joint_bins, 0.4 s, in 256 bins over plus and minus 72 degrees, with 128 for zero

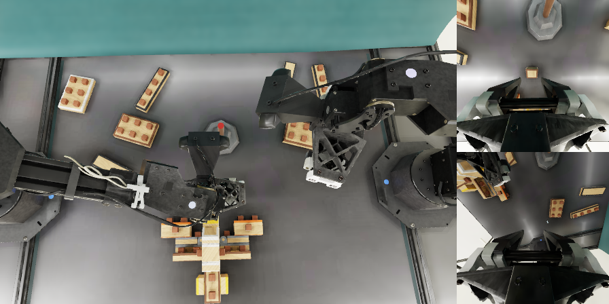R joints -6 -12 15 1 87 13, 28 -174 224, -1 -1 -100, 95 -32 -1, 50. L joints -8 25 3 16 66 -106, -9 27 52, 26 2 -96, 1 -100 -1, 50. Camera -120 -7 704, 29 -2 -96, -3 -100 1

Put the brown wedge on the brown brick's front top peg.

128 128 128 128 128 128 212 129 131 131 129 122 127 213
